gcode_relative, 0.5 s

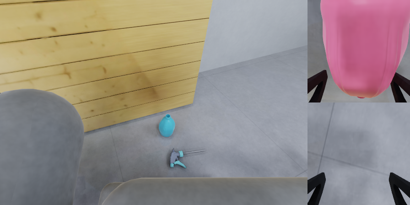R 260 -682 68, 18 -22 -96, -78 -62 0, 89. L 302 475 56, 10 1 -100, -37 93 -3, 88. Base. Camera 64 62 732, 70 -1 -71, -1 -100 0

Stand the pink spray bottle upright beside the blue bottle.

T2 G91 G1 X3.9 Y13.4 Z47.4 A1.4 B-0.5 C0.2 S88.2
